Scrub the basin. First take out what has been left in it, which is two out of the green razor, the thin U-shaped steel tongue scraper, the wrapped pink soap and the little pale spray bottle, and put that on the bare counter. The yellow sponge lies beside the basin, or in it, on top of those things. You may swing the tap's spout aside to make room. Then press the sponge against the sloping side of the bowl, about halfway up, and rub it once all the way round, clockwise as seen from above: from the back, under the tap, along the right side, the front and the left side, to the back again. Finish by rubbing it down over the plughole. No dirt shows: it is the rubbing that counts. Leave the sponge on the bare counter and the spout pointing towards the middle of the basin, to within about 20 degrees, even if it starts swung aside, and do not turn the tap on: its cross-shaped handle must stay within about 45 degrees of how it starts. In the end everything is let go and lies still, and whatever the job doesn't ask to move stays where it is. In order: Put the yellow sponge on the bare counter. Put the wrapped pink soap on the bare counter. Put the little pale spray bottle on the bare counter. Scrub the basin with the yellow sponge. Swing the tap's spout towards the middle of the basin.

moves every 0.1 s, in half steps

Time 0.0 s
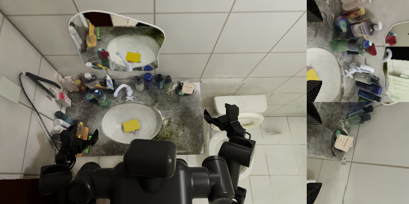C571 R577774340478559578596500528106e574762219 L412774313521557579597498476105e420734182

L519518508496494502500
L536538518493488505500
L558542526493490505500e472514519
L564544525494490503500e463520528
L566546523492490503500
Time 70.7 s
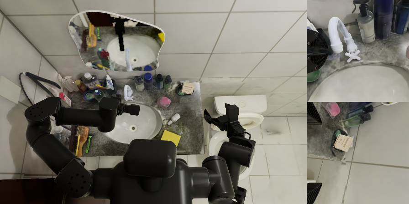C571 R577774340478559578596500528106e574762219 L448790355499585552481551416008e387702298

L487506430492500501522
L494510441490500499517
L499518450486502498532
L500528446480500500528
L500518464486500498520
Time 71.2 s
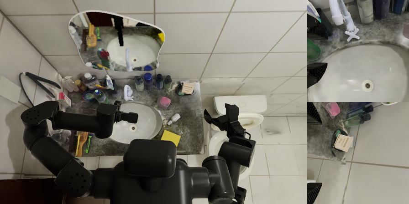C571 R577774340478559578596500528106e574762219 L446794341499591542481541411049e384702295

L503516470488500499533
L502520466484500498528
L504520464484502498521
L498512482492500501508
L498510486494500501528
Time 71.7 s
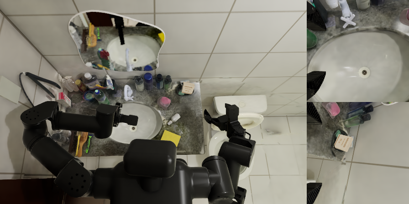C571 R577774340478559578596500528106e574762219 L447798335499595533480532407079e384702294

L500510484492500499527
L500512482492500499521
L497508488494500501509
L499508488494500501500e505488507
L501508490
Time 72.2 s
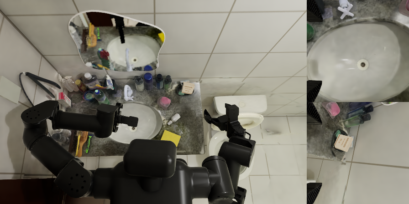C571 R577774340478559578596500528106e574762219 L447800330499597526480526405106e385702295

L500504496498500500500
L499506492494500499500
L499506492
L498502498
hold
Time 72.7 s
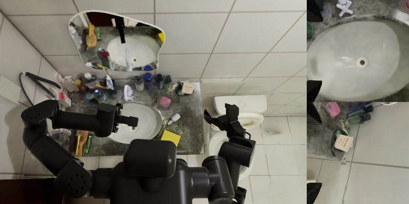C571 R577774340478559578596500528106e574762219 L447801329499597524480523405106e385701295

hold
hold
hold
hold
hold
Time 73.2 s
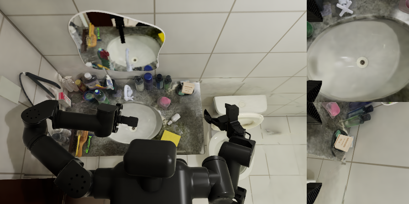C571 R577774340478559578596500528106e574762219 L447801329499597524480523405106e385701295

hold
hold
hold
hold
hold
